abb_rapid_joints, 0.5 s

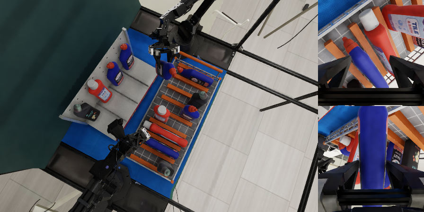R joints -29 -39 51 46 57 84, 10 -201 206, -32 66 -68, -73 -63 -26, 44. L joints -6 -30 40 -7 52 -63, -51 177 193, -14 -45 -88, -46 -76 46, 63. Camera -139 164 1029, 9 -19 -98, -90 -44 0
T_ROB_R: MoveAbsJ [-29.4,-38.8,51.4,46.5,56.6,83.8], vmax, fine, tool0;
T_ROB_R: g_MoveTo 43.6;
T_ROB_L: MoveAbsJ [-5.8,-29.7,40.3,-7.4,51.9,-62.6], vmax, fine, tool0;
T_ROB_L: g_MoveTo 62.8;

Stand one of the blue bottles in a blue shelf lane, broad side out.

T_ROB_R: MoveAbsJ [-50.0,-35.4,60.5,74.4,56.2,62.8], vmax, fine, tool0;
T_ROB_R: g_MoveTo 0.0;
T_ROB_L: MoveAbsJ [-8.6,-20.8,33.1,-16.8,62.6,-76.3], vmax, fine, tool0;
